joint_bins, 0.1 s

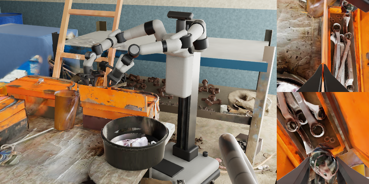R joints -54 53 -44 -91 -7 30 -80, 525 -269 256, 4 15 -99, 99 -15 1, 36. L joints -80 13 -68 -63 57 41 -43, 544 -82 318, 9 -59 -80, -94 -32 14, 2. Camera 1678 1152 887, -70 -63 -34, -67 75 0

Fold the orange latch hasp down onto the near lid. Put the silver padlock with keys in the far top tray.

132 126 128 130 127 127 131 0 128 128 128 128 128 128 128 0
